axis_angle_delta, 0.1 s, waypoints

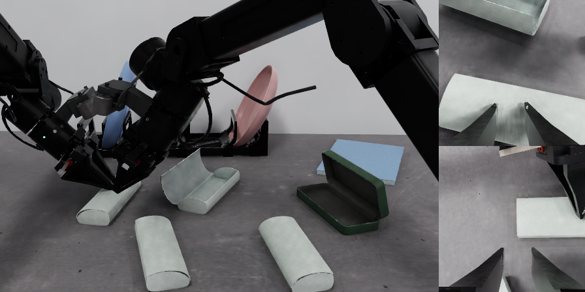R 354 136 74, 8 55 -83, 98 -18 -2, 25. L 445 182 40, 4 -70 -71, -100 -6 0, 25. Camera -339 -16 368, 95 1 -32, 1 -100 0

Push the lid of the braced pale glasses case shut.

right position: 0.0 0.1 0.5; rotation: 0.06 -0.70 0.71 0.9; gripper: 2.6
left position: 0.0 0.2 1.0; rotation: 0.64 0.73 0.24 0.7; gripper: 2.6
